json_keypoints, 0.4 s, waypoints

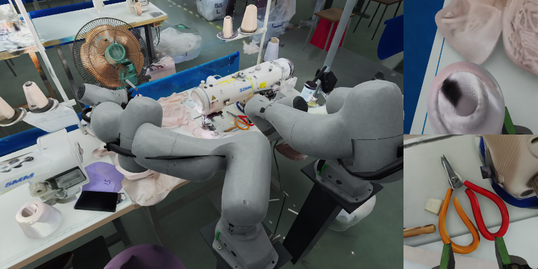R 381 -132 77, 68 -8 -73, -12 -99 0, 43. L 774 277 31, 17 -70 -70, -97 -24 1, 49. Camera -270 553 877, 61 -37 -70, -53 -85 0
{"right": {"points": [298.9, -122.3, 164.7, 384.5, -100.8, 77.5, 377.0, -163.4, 77.5]}, "left": {"points": [754.1, 360.8, 114.6, 740.7, 268.8, 31.4, 807.2, 285.2, 30.7]}}

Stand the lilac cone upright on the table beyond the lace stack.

{"right": {"points": [331.9, -131.4, 131.3, 418.6, -105.4, 46.4, 414.3, -168.5, 46.3]}, "left": {"points": [752.1, 363.0, 115.1, 723.8, 266.8, 31.8, 822.3, 291.8, 31.4]}}
